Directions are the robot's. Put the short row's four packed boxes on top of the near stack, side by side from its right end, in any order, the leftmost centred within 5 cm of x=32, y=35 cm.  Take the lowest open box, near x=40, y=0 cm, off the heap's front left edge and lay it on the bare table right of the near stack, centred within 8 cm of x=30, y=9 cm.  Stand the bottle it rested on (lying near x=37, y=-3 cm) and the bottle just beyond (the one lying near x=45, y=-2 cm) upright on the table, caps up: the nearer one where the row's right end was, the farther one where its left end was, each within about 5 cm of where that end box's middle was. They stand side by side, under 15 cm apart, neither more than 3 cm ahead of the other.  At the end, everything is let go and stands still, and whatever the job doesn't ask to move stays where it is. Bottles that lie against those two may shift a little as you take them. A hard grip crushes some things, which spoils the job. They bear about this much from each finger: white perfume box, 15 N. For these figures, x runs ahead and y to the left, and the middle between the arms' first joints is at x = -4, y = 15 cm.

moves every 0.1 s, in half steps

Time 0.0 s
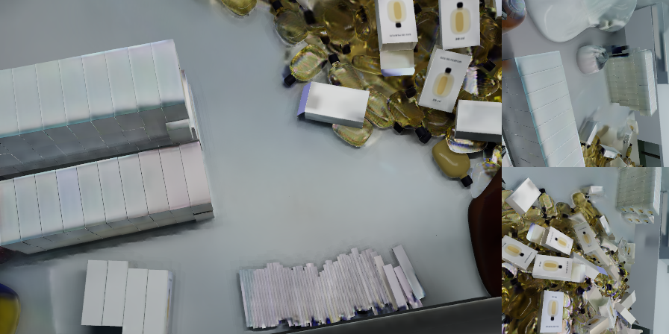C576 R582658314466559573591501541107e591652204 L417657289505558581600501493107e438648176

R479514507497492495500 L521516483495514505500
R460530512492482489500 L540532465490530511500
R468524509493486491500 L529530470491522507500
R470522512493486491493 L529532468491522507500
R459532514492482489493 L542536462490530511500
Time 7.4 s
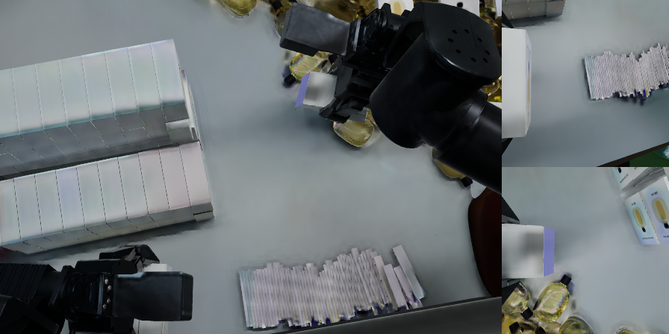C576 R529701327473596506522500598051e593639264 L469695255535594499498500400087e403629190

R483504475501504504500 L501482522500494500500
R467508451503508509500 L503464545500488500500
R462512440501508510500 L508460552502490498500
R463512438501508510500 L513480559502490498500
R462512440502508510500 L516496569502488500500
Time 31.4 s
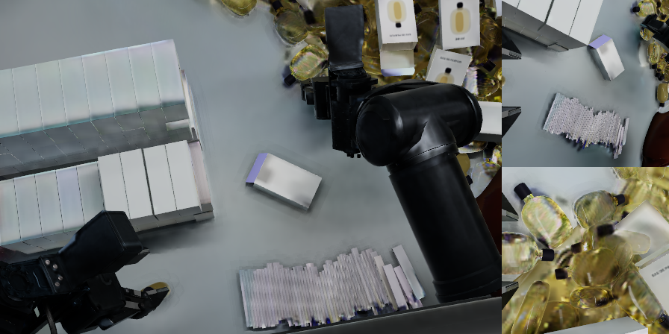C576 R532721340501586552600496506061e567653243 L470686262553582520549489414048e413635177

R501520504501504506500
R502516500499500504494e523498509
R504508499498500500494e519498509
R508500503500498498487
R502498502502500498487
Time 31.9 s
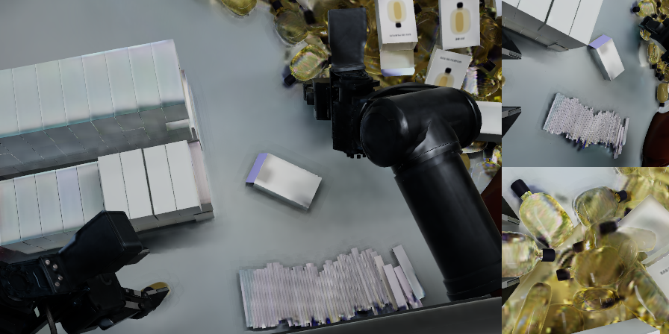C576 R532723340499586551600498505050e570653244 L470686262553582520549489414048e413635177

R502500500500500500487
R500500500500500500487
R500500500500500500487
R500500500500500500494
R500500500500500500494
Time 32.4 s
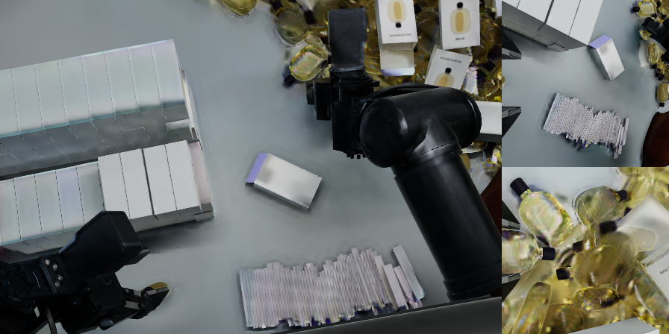C576 R532723340499586551600498505045e570653243 L470686262553582520549489414048e413635177

R494464489512500500494
R487428478524500502504
R484416469528498502500
R487420464528498502500e549510441
R493454477516500500500e541504470
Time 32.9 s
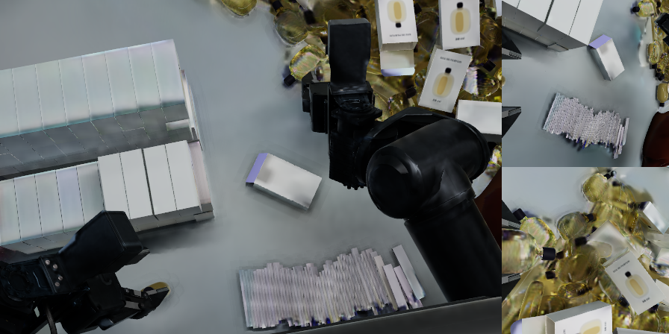C576 R529706335498574567600498505045e575656232 L470686262553582520549489414048e413635177

R502492488
hold
hold
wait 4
R489492478512488500490 L507490509497498493500
R480484457524478500490 L515480518496496487500
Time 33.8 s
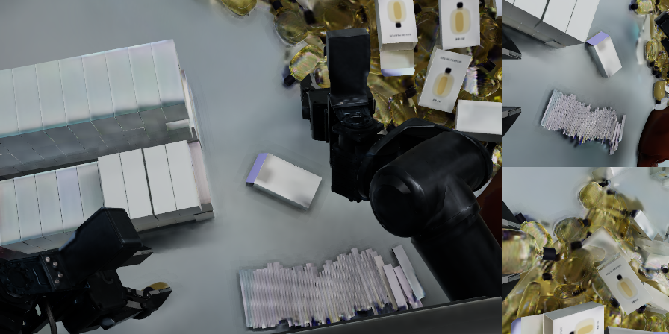C576 R528703333495568573599497510045e581655229 L472685263556581519549486414048e413636179

R477490436527472498490 L516476529498494488500
R478492432527472496490e581484458 L516476529498494488500
R477492434527474496490e576480467 L516476529498496488500
R477490436527472496490 L516478527498496488500
R477490436525472498490 L516478529498494488500
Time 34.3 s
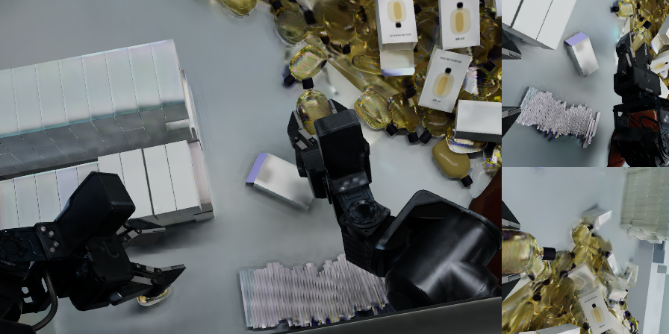C576 R522697319476546585594490531045e598652219 L477679269564574518550477417048e418641184

R479490436525472498490 L518476527498494486500
R479490436527472498490 L518476529498496486500
R479492436527474496490 L516478527496496487500
R479496436525474496490e525486480 L516480527498494488500
R477492438525472498490e521488483 L519480525498496488500
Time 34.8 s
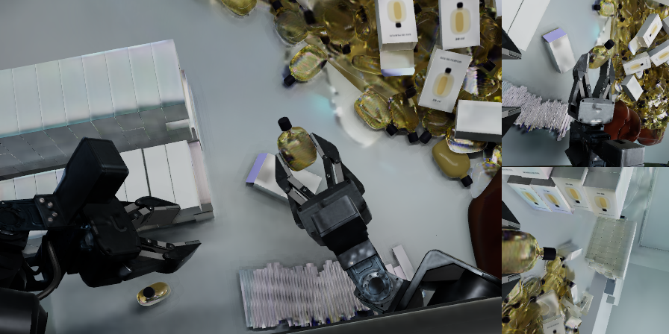C576 R515692304455523586584478549045e608647215 L482673274573566519550468419048e423646190

R481492440525474498490 L519486521496496487500
R481492440527474496490 L521490523496496487500
R481492440527474496490 L526500518496496485500
R480492442527474496490 L526508514496494487500
R480488446529474498490 L529516510496494487500
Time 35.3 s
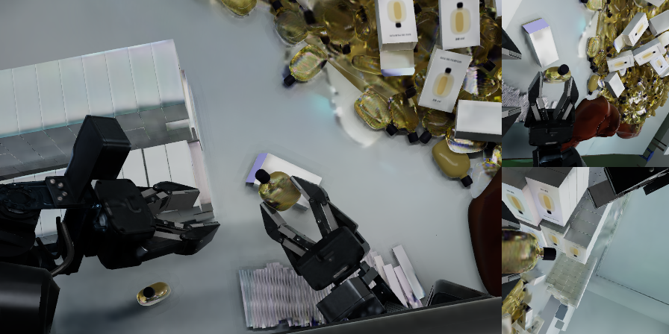C576 R509687288436503577570462560045e612645215 L488672279579558520548460422048e429650194

R480488446529474498490 L531520507496496485500
R482492469515486496490 L538528506497498491494
R487494492 L540532506498498498494
R486490498 L540526506
R490494499 L521514505
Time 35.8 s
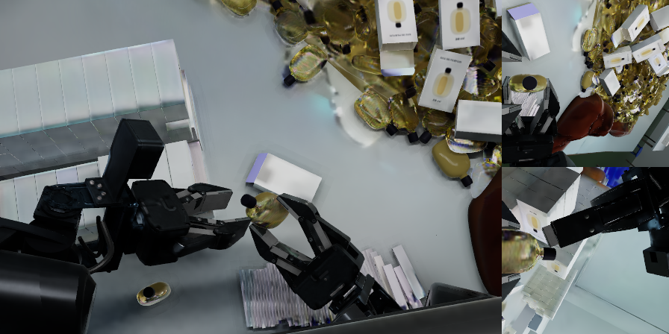C576 R505685283430497571565456562045e612644216 L497678280582554520547456424043e436653194

R490496497 L516512504500500500493
R490496497 L517514507500500500493
R490496497 L519512505500500500494
R492496499 L515510506
R492496499 L512508504
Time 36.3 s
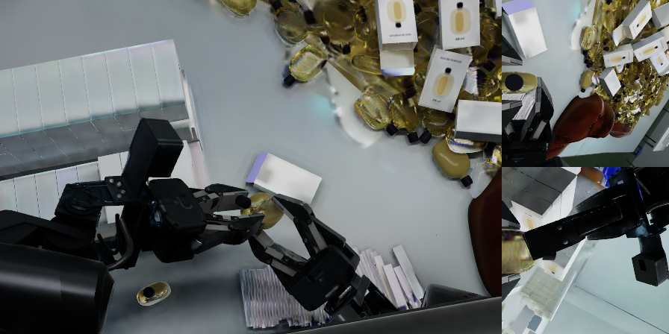C576 R504684283430497571565456562045e612645216 L501681282582554520547456424035e438653195

R492498499 L510508503
R494498497 L508508503e495498507
R494498497 L508506503e493498507
R494498499 L506508503
R494498499 L508506503
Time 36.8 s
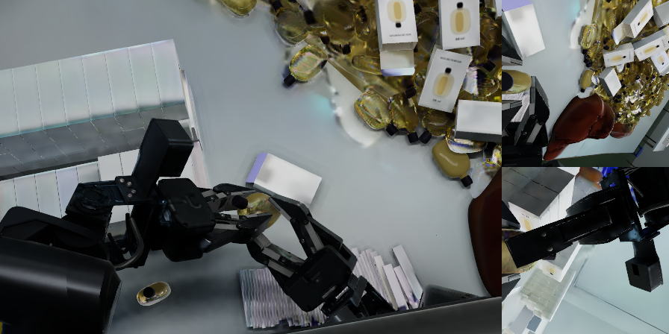C576 R503683282430497571565456562045e611645216 L503682282582554520547456424035e438653196

R496498499 L504504503500500500493
L500502502500500500493
L500502502500500500486
L500502502500500500486
L500502502500500500486
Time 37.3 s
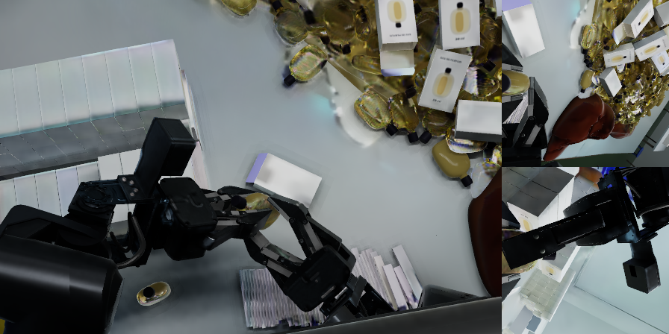C576 R503683282429497571564456562045e611645216 L503683282582554520547456424023e439654196

L500500500500500500489
L500500500500500500493
L500500500500500500493
L500500500500500500493
hold
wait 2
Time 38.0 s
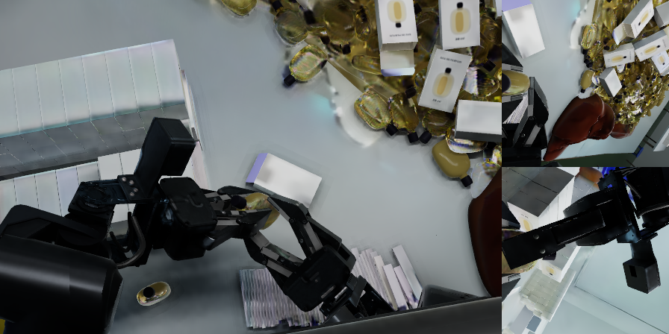C576 R503683282429497571564455562045e611645216 L503683282582554520547456424023e439654196

R500500500500500502520
R500500500500500502520
R502502498500500500515
R506506499
R526506478 L494492501
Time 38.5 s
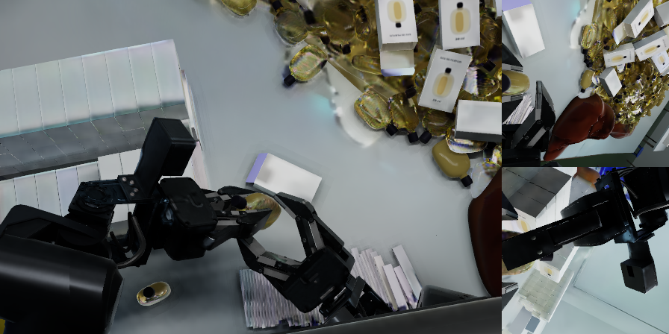C576 R503683282429496571565456562063e612645215 L503683282582554520547456424023e438653196

R547506456 L488482502
R538506461 L487484504
R522504487496502497500 L477500480503502507490
R517498507496504497500 L463512452504504513490
R521500511497504495500 L457520439504504515490
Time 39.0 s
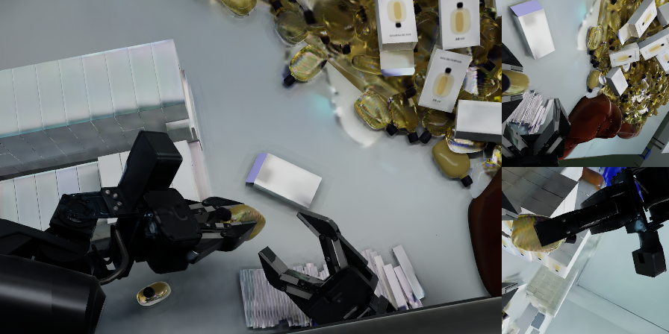C576 R510683277430498572565456562063e617641213 L498682277579558519548460422023e433651191

R515500506 L474514460501502510490
R513500506496502497500 L471514461501502510490
R517502511494502497500 L458514453504502513490
R520500513496502497500 L450520442504504515490
R513500508 L469514461501502510490e469472465
